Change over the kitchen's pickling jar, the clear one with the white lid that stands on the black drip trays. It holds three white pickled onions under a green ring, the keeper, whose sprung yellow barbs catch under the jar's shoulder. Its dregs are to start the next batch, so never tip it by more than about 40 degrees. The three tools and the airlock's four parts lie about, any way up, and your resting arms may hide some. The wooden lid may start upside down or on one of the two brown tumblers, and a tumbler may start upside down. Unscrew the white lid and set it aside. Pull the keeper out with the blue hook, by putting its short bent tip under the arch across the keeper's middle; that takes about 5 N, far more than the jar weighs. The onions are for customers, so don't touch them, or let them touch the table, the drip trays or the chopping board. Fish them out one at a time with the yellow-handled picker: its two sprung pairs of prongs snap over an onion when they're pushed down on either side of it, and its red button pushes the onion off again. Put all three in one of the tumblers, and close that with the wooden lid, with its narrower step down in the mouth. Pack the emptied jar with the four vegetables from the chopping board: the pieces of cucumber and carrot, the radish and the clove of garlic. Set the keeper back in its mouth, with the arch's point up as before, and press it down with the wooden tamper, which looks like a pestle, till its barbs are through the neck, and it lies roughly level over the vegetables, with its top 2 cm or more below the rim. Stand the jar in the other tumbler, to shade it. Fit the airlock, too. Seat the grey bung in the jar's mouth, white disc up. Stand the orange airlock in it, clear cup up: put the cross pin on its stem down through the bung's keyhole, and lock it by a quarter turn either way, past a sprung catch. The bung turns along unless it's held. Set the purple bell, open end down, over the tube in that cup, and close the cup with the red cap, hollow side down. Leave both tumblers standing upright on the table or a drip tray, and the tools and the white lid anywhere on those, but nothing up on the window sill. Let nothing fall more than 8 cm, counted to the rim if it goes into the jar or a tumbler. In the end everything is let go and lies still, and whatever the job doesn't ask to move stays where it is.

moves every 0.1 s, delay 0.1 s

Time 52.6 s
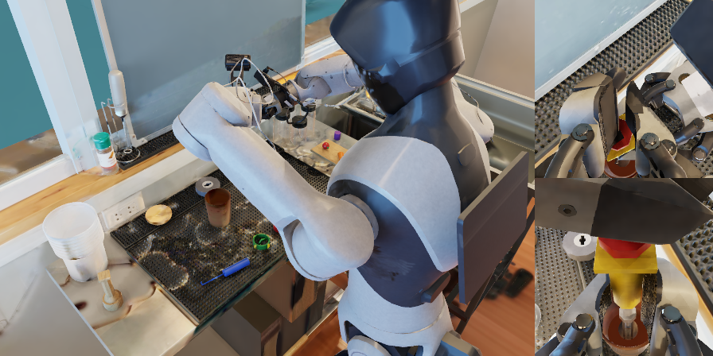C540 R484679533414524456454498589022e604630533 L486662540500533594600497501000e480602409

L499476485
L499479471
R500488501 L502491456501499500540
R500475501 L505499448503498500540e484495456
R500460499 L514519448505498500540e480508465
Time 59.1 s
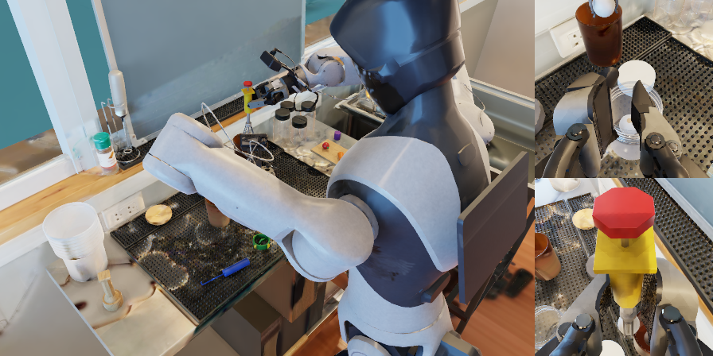C540 R487660528410524463461499592022e620630533 L495683497495522597600496506000e471606396

R490503521 L485445544496502501500
R494502508 L486445544497502502500
R497501502 L487446543497502501500
L488453537497501501500e511487501
L490459532498501501500e508493504
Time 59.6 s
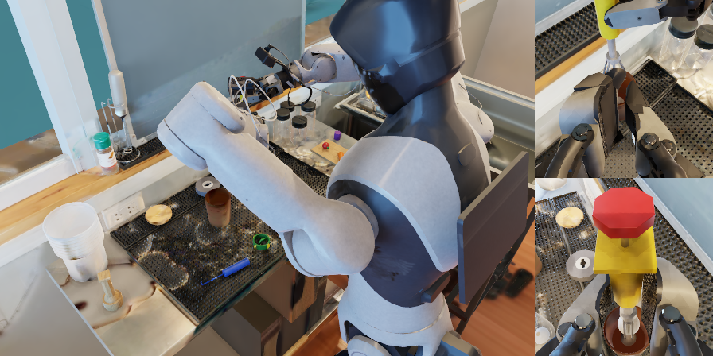C540 R485661534410524463462499592022e615631534 L488662515498531595600498503000e479593393

L495472522
L497480516499500499500
L500491508
L502494504
L503499501
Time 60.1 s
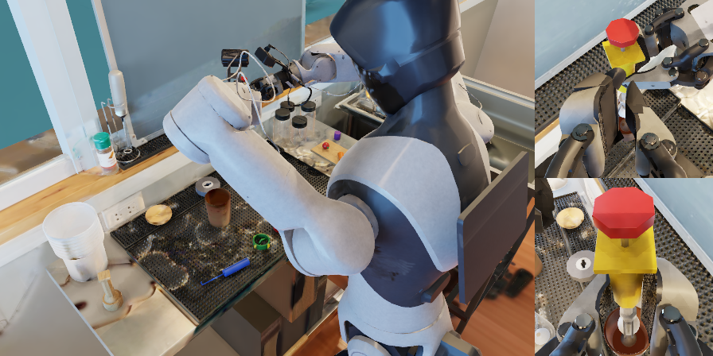C540 R485661533410524463462499592022e615631534 L485651523498534594600498503000e481591394

L503500501
L503500501
L503500501
hold
hold
hold
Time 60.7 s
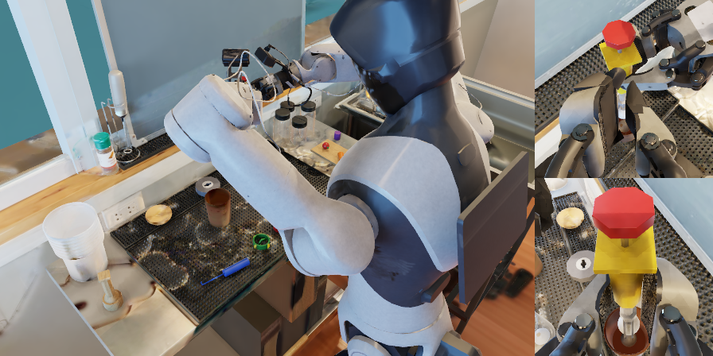C540 R485661533410524463462499592022e614632534 L486651523498534594600497503000e482591394

hold
R500509500
R500518500
R501528500
R501533501
R501529501 L500501510
R501522501 L500502521
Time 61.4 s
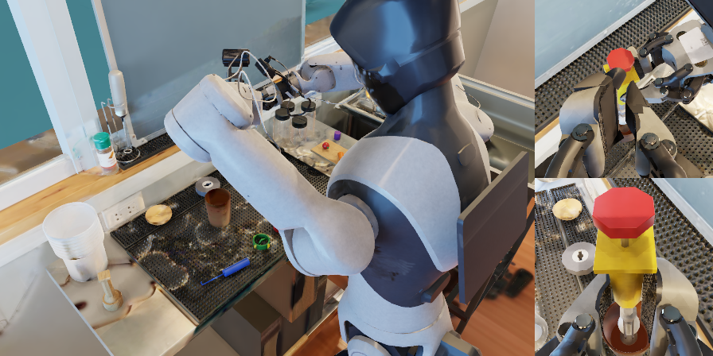C540 R485672533410524463461499592022e613635534 L486651525498534594600497503000e482592397

R500511501 L500504532
R500506502e501506501 L500505537
R500502502e502505501 L500506530
R501501502 L500506522
R501501502 L499510511
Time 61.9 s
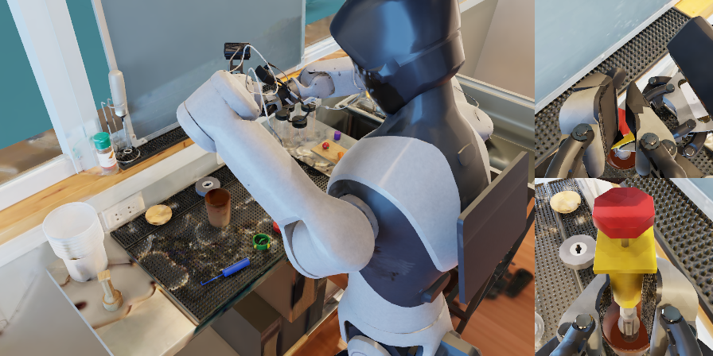C540 R484675533410524463461499592022e613637534 L485654539498534594600497503000e484596407

R501501502 L500513504
L500515501
L499516500
L499512499
L498506499
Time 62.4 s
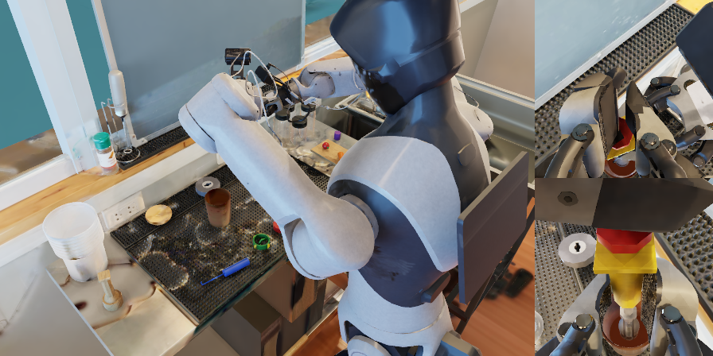C540 R485675533410524463461499592022e613638534 L486659540499533594600497502000e484598410

L499492499
L499481499
L499478488e495491482
L499484476e491491473
R500487500 L495491458
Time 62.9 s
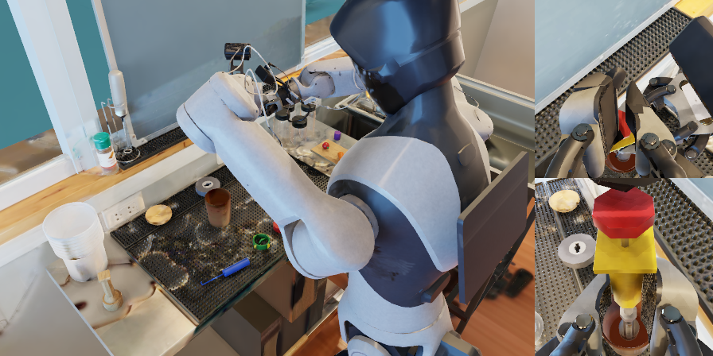C540 R485675533410524463461499592022e613637534 L486653537499534594600497502000e483596406

R500474500 L491493448
R501459494 L479496452
R502454489 L473498462
R509459471 L476498474
R514466455501501501490e529496497 L482499482
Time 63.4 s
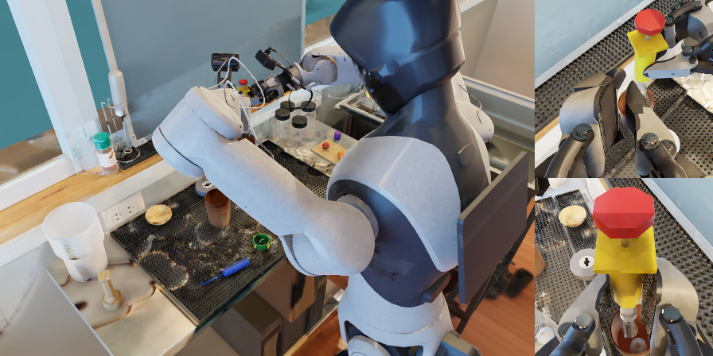C540 R485661530410525464462499593022e617633534 L479651516499534594600497502000e478592387

R521485441500501500490e533505497 L491499491e494505489
R523497437499502500490 L495500497e495504495
R523511443500502499490
R521514448500501500490
R516513463
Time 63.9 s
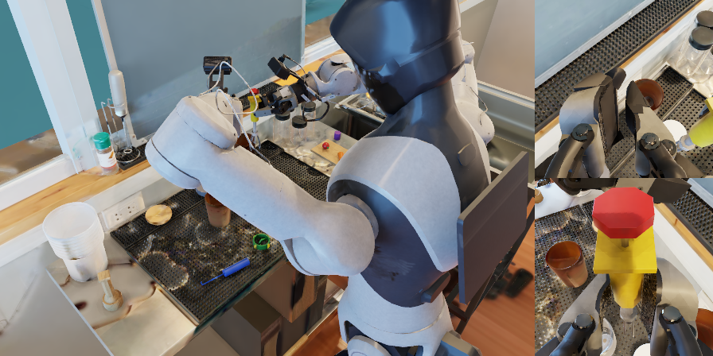C540 R496657503408525469468498595022e630633533 L475651513499534594600497502000e476593382

R511511473500500500490
R505506488e503507500
R503504494e501506501
hold
hold
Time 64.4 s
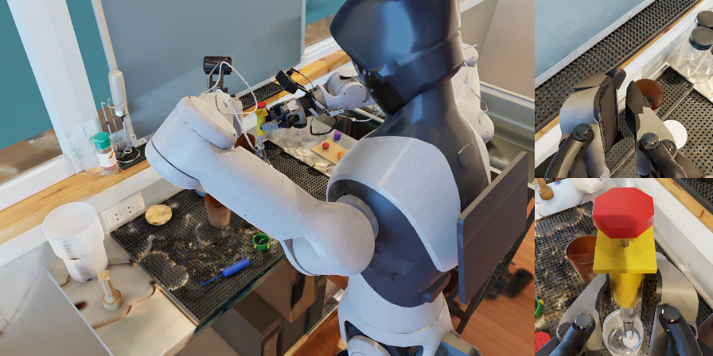C540 R498660496408525469468499595022e632636532 L475651513499534594600497503000e476594382

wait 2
R499511501
R498522502
R499536502
R500543500
R501543499
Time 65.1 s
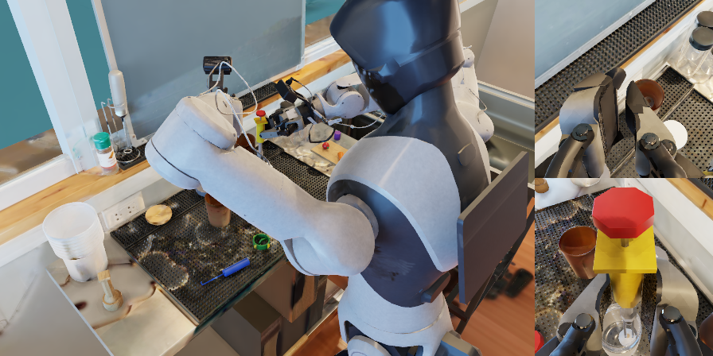C540 R498671497408524469468497595022e631639533 L475651513499534594600497503000e476594382

R501539499
R500530499e495515501
R500523499e496513501
R500514500
R500511500
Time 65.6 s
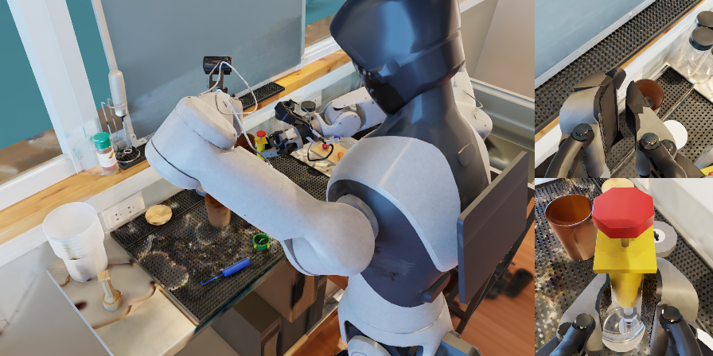C540 R498683497408524469468498595022e629644534 L475651513499534594600497503000e476594382

R500507500
R500505499
R500493498
R501484496
R501467496
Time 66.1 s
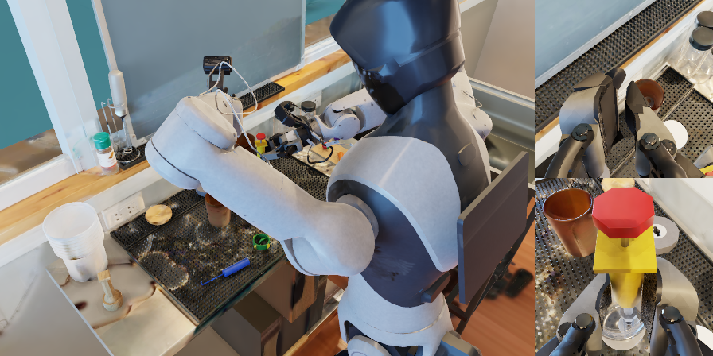C540 R498683496408525469468499595022e629643533 L475651513499534594600497503000e476594382

R501456497
R500446497
R500443497
R497454504e503495499
R495468512e500500500
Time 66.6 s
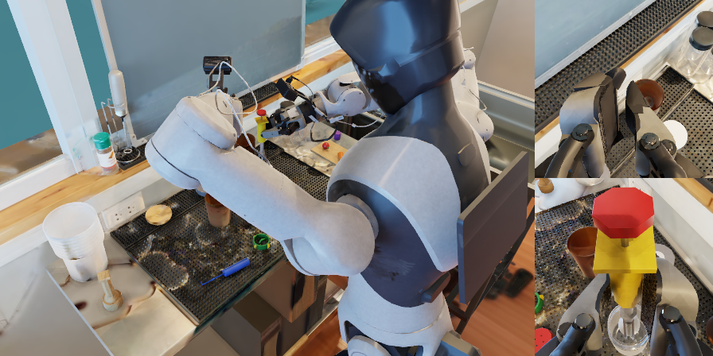C540 R499660495408525469467498595022e631639533 L475651513499534594600497503000e476594382

R489489533
R483500549
R478507561 L507500507
R476508563 L514500514
R478508557 L523500520
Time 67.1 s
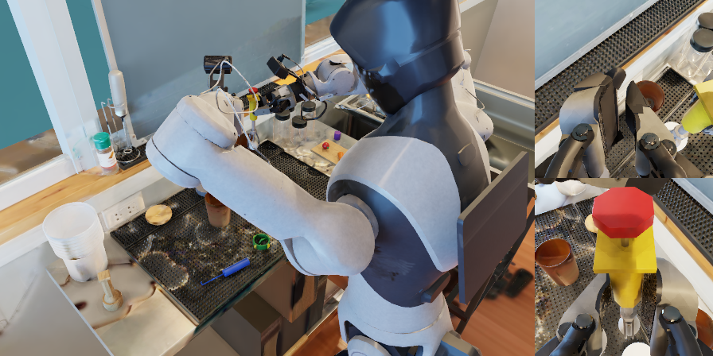C540 R490659518408524468467498594022e627639534 L477651515498534594600497503000e477593385

R481508549e476509504 L525500523
R487506533e482510502 L522500519
R490504523 L516501514
R495502509 L508501507
R497501503 L504501503
